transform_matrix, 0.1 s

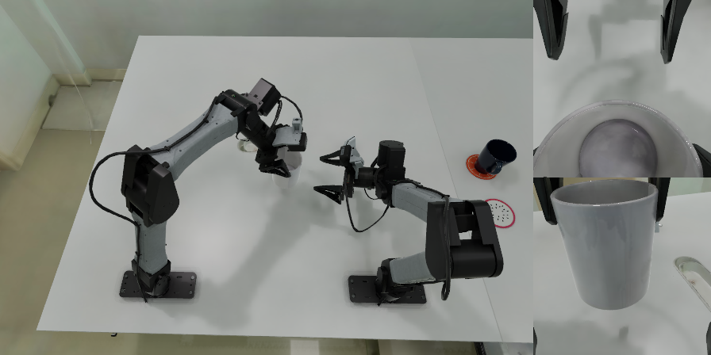R 279 -133 152, 21 96 -20, 98 -22 -3, 98. L 291 -39 196, -13 -62 -77, -98 18 2, 80. Camera -165 7 899, 50 2 -87, 2 -100 0
right matrix: 0.070 0.975 0.209 0.279 0.193 -0.219 0.957 -0.133 0.979 -0.026 -0.203 0.152; gripper: 0.098
left matrix: -0.124 -0.984 -0.125 0.291 -0.764 0.175 -0.621 -0.039 0.634 0.018 -0.773 0.196; gripper: 0.080

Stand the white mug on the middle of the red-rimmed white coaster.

right matrix: 0.054 0.983 0.174 0.277 0.174 -0.181 0.968 -0.128 0.983 -0.022 -0.181 0.156
left matrix: -0.121 -0.985 -0.124 0.290 -0.764 0.172 -0.622 -0.039 0.634 0.019 -0.773 0.195; gripper: 0.073
